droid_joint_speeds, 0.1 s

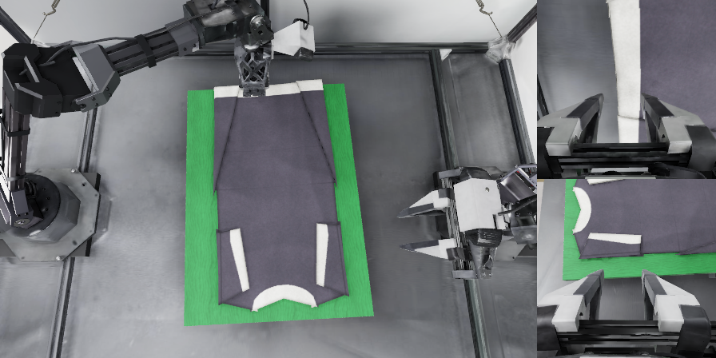R joints 38 -47 51 -33 54 50, -70 -222 236, 1 69 -72, 100 -1 0, 42. L joints 33 37 -27 0 80 31, 280 22 98, -1 0 -100, -100 -4 1, 41. Camera -156 -7 799, 29 0 -96, 0 -100 0

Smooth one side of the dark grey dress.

[0.00, 0.00, 0.00, 0.00, 0.00, 0.00, 0.40, -0.01, 0.01, -0.01, 0.00, 0.01, -0.01, 0.40]
